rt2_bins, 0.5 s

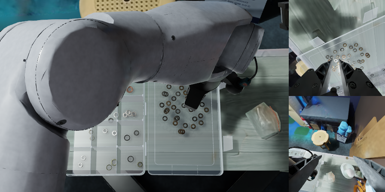R 457 -193 276, 54 9 -84, 15 -99 0, 82. L 400 -14 32, 0 15 -99, -92 39 6, 17. Camera 149 5 843, 28 10 -96, 3 -99 -10

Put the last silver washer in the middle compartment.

0 128 128 128 128 128 128 1 128 129 123 128 129 129 255
